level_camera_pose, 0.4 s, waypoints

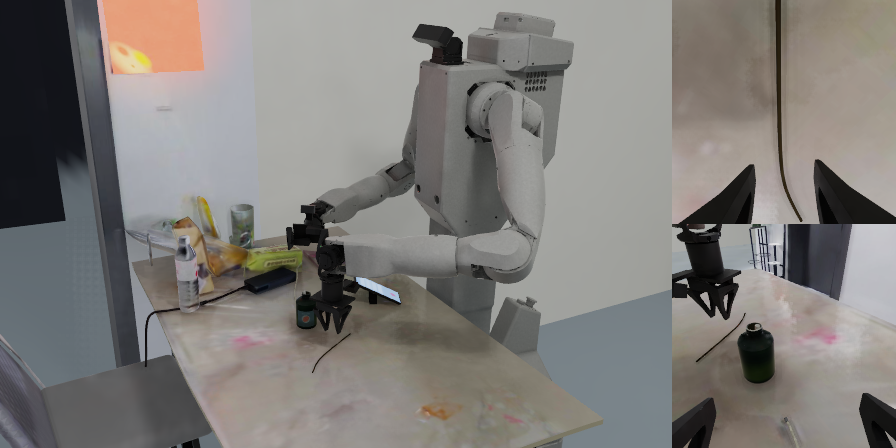R -100 764 1878, -16 17 -97, -99 0 17, 87. L -9 860 1549, 1 100 -1, 85 -1 -53, 35. Camera 926, 0 34 94, 100 0 0
R475691719484517403401500517087 L498715637501600499585499447035

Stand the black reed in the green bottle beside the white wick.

R475691720484517403401500517088 L498716638500600500584500446035
